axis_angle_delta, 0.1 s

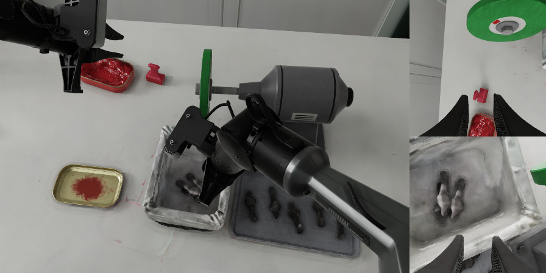R 318 -31 128, 31 15 -94, 89 -40 22, 24. L 433 154 276, 48 -53 -70, -83 -3 -55, 22. Camera 1 -38 724, 53 6 -85, 10 -99 0

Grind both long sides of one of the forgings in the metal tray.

right position: -1.1 -3.0 -1.2; rotation: 0.20 0.47 -0.86 12.8; gripper: 2.4
left position: 0.0 0.0 0.0; gripper: 2.3
